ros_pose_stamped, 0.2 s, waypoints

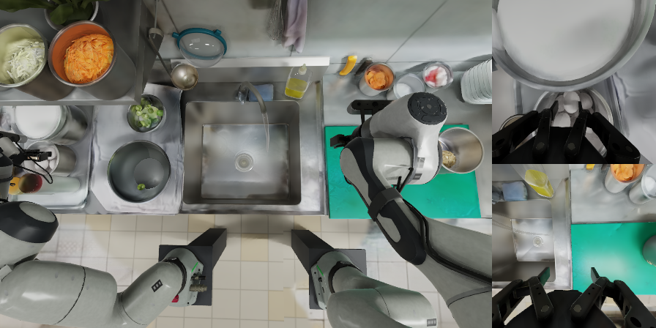R 456 -302 240, 0 1 -100, 0 -100 -1, 88. L 453 885 99, 26 1 -97, -17 -98 -5, 47. Camera 299 0 1018, 12 5 -99, 1 -100 -5
right_pose: {position: {x: 0.4561, y: -0.3021, z: 0.2405}, orientation: {x: -1.000, y: 0.001, z: -0.001, w: 0.003}}
right_gripper: {position: 0.0878}
left_pose: {position: {x: 0.4530, y: 0.8855, z: 0.0989}, orientation: {x: -0.988, y: 0.086, z: -0.129, w: 0.015}}
left_gripper: {position: 0.0470}

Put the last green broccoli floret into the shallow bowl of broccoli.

right_pose: {position: {x: 0.4558, y: -0.3025, z: 0.2401}, orientation: {x: -1.000, y: 0.001, z: -0.001, w: 0.004}}
right_gripper: {position: 0.0877}
left_pose: {position: {x: 0.4278, y: 0.8805, z: 0.1721}, orientation: {x: -0.989, y: 0.087, z: -0.123, w: 0.010}}
